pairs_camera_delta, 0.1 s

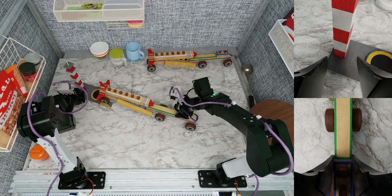R 148 69 873, -67 18 72, 33 -80 51, 32. L -380 -36 984, 3 -76 65, 99 -5 -9, 53. Camera 859, -2 -54 -84

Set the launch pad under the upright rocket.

R: rotation rx=+0.1 ry=+0.1 rz=+0.0 grip=-32 | L: position x=+2 y=-16 z=-4 rotation rx=+5.4 ry=-0.5 rz=+7.5 grip=+1
